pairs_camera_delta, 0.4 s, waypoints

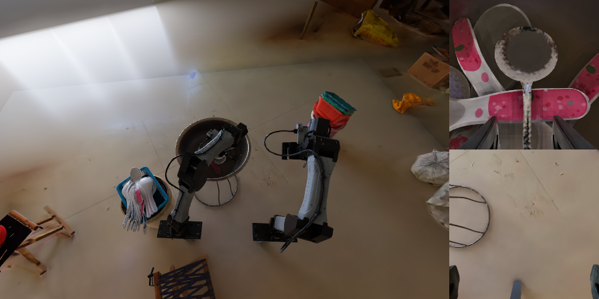R 298 13 779, 2 8 100, 100 3 -2, 98. L -45 1 989, -44 19 87, 62 -64 46, 40. Camera 1352, 0 -52 -85

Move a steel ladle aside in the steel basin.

L: position x=-9 y=-4 z=+9 rotation rx=+1.3 ry=+2.1 rz=-0.5 grip=+1
